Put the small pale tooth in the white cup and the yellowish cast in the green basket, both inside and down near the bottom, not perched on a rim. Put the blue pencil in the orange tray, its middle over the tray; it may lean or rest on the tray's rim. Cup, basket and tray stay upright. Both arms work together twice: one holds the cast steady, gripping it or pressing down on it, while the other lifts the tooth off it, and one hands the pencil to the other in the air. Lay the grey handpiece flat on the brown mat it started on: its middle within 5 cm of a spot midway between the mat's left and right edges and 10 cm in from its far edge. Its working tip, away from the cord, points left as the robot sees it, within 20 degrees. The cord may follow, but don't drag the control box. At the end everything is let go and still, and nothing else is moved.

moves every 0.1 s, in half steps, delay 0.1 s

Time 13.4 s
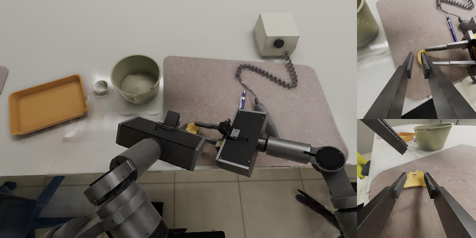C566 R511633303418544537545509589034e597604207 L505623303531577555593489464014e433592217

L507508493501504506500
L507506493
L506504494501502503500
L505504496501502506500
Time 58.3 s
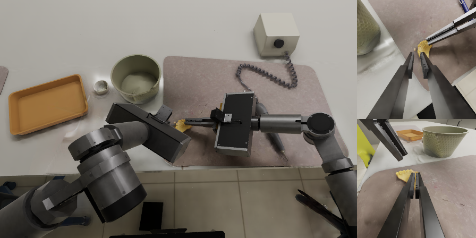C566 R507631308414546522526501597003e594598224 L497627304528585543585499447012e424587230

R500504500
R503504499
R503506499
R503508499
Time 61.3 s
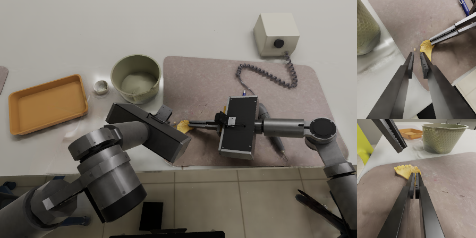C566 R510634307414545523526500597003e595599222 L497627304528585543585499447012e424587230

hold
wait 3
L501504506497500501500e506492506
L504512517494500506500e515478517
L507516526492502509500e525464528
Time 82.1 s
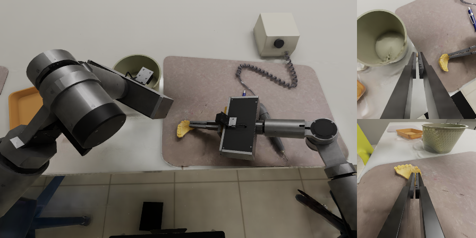C566 R510634307414545523526500597003e595599221 L483614321523587543588501452004e427577239

L391486563499480502500e511486505
L384498552496478502500e512486503
L383510535493480503500e513488501
L390520516490484501500e514488500
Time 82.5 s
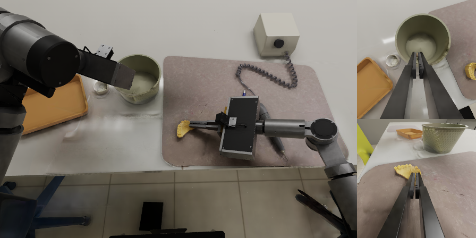C566 R510634307414545523526500597003e595599221 L459612334515589544594502466004e429574240

L406526502489486502500e513488499
L426530493489488502500e512490500
L448524488490492501500e510492499
L470514491494496498500e506496499
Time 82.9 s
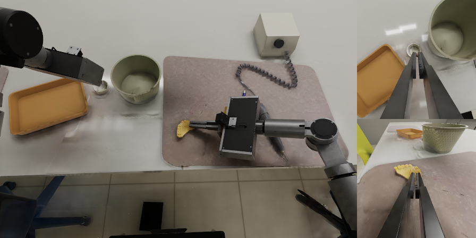C566 R510634307414545523526500597003e595599221 L440617334509592538597501474004e432572240

L489504498e503498499
hold
hold
hold
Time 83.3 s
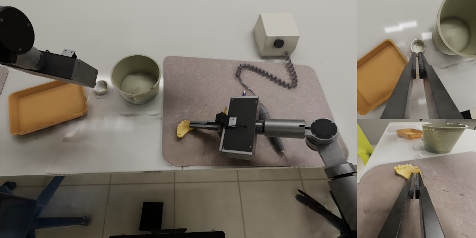C566 R510634307414545523526500597003e595599221 L437619333509593536597500476004e432571240

hold
L505508508
L506518516
L505520518
L504516517
L505516515e479502510
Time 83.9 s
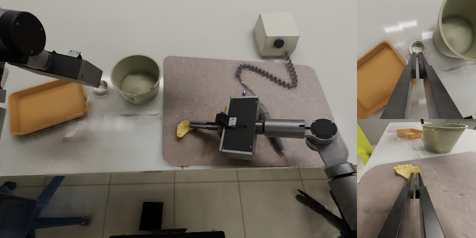C566 R510634307414545523526500597003e595599221 L439622336509593536597500475004e431571241

L505518518e476502511
L504520517
L503518514
L502518508
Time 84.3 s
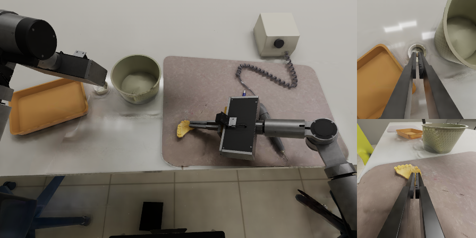C566 R510634307414545523526500597003e595599221 L440626339509593536597500475004e428570243

L501522506
L501526503
L500526500
L500526500
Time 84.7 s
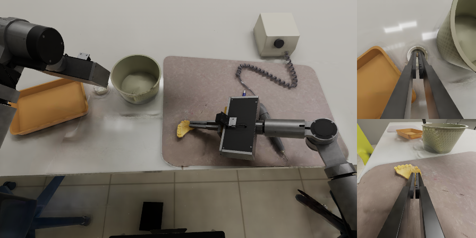C566 R510634307414545523526500597003e595599221 L440630341509593536597500475004e427570243

L500526500
L500514500500500500514
L500504500500500500507
hold
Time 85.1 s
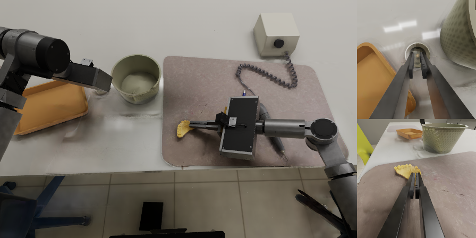C566 R510634307414545523526500597003e595599221 L440635340509593536597500475012e426571243

hold
hold
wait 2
R505472503 L500470500
R511444505 L501444498
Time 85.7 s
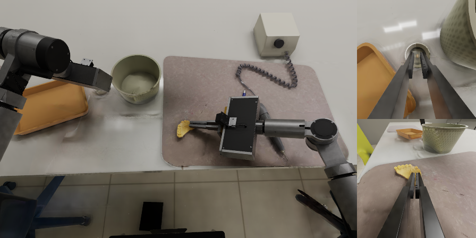C566 R510634307414546523526501597003e596599222 L440634340509593536597500475012e427572243

R542436520 L511432471
R571436531 L522428443e526524471
R564446526500500500529 L523444446500500500540e516524475
R548460521500500500529 L518468452499500502540
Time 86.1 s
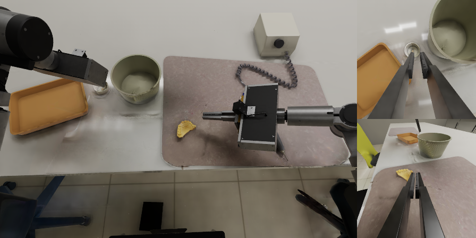C566 R521623310414547522526501597008e602596225 L443619334509592537597500475017e431572240

R526478512502500501520 L510482478500500500537
R507492504502502501507 L503498492498500499524
L498500499500500500511
hold
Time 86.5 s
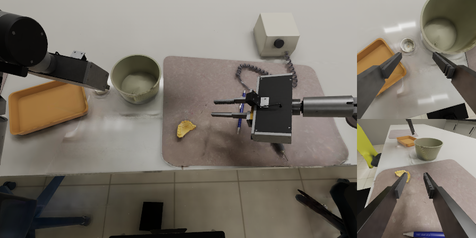C566 R525618312414546522525500597032e605594227 L445616329510593537597500475059e432574238

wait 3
L508498503502502501500e499500502
L530490512507508500500e493502503
L561482520513516499500e488506504
L586480517515524498500e482508505
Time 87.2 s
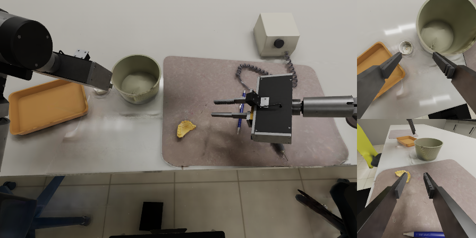C566 R525618312414546522525500597032e605594227 L449614331510591540596502471059e431574238

L613484506515532498500e478510505
L627496486514536497500e475512505
L635512463510538495500e475514503
L633530440507538497500e477512502
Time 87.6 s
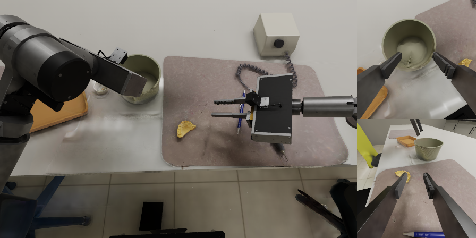C566 R525618312414546522525500597032e605594227 L475612330523586545586504449059e427576240

L623546419501536498500e479510503
L602554411496532500500e482508503
L579554413493526500500e486506500
L555546426494520501500e488506500
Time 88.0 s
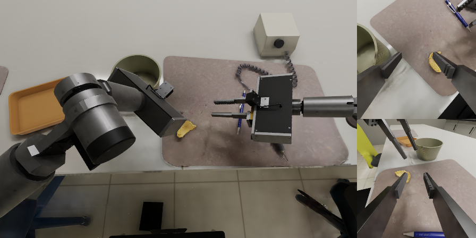C566 R525618312414546522525500597032e605594227 L500621313535586538570503429059e422578240

L529530454496512500500e493504500
L511512483e498502499
hold
hold
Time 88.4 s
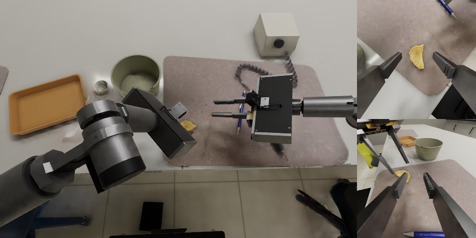C566 R525618312414546522525500597032e605594227 L505627304538587532565500424059e421580240

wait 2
L502520501e499502497
L504558505500504500500e498510492
L502566504e499512490
L497534501e500506493
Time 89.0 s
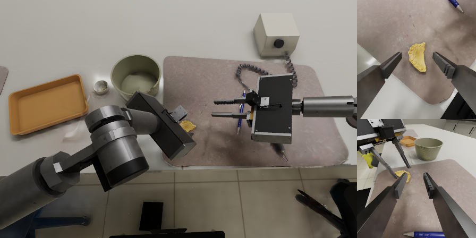C566 R525618312414546522525500597032e605594227 L506634305539587532564500423059e421580239

L498506499
hold
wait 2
L500500500500502500494
L500502500500502500494
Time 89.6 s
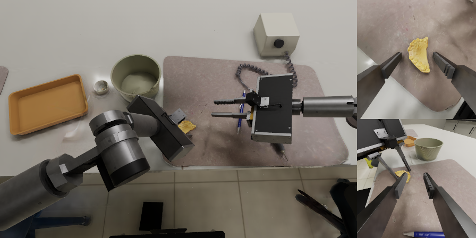C566 R525618312414546522525500597032e605594227 L505637306538587532563500423058e420581238

L500500500500500500488
L500500500500500500488
L500500500500500500488
L500500500500500500488
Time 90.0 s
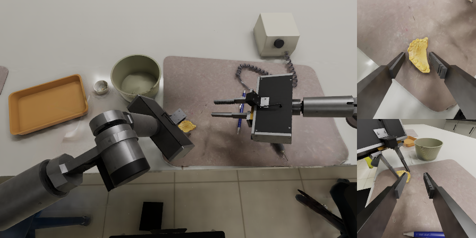C566 R525618312414546522525500597032e605594227 L506637306539587532563500422043e420581238

L500500500500500500488
L500500500500500500488
L500500500500500500494
L500500500500500500494
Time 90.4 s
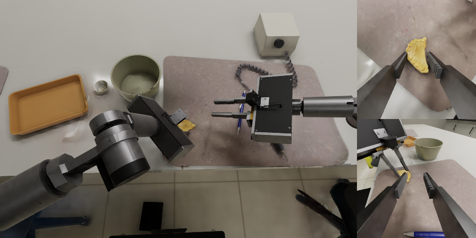C566 R525618312414546522525500597032e605594227 L506637306539587532563500422037e420581238

L500476500500500500494
L497454501500500500504
L471440505
L448434507e485504502
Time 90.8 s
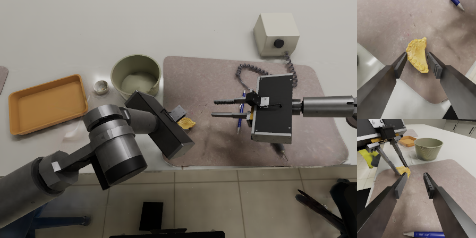C566 R525618312414546522525500597032e605594227 L505631305539586531563500422037e420580239

L440432509e482504503
L439432511
L438438508
L440438509
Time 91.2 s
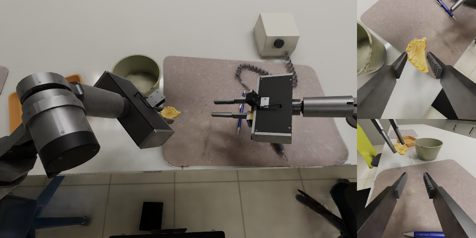C566 R525618312414546522525500597032e605594227 L492616307539586531563499422037e415580241

L452450508
L465464506
L483482504
L497496501
